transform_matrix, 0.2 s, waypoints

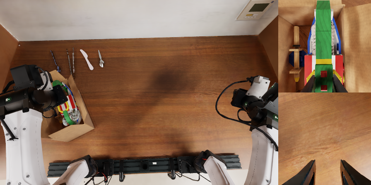R 281 -403 206, 66 -22 -71, -33 -95 -1, 30. L 278 348 224, 36 16 -92, 42 -91 1, 17. Camera 67 31 793, 36 -2 -93, -3 -100 0
right matrix: 0.672 -0.326 0.665 0.281 -0.238 -0.945 -0.222 -0.403 0.701 -0.009 -0.713 0.206; gripper: 0.030
left matrix: 0.830 0.423 0.364 0.278 0.391 -0.906 0.161 0.348 0.398 0.009 -0.917 0.224; gripper: 0.017

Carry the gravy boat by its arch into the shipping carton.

right matrix: 0.673 -0.326 0.664 0.281 -0.238 -0.945 -0.223 -0.402 0.701 -0.008 -0.713 0.206
left matrix: 0.828 0.425 0.366 0.279 0.392 -0.905 0.166 0.346 0.402 0.006 -0.916 0.208; gripper: 0.000
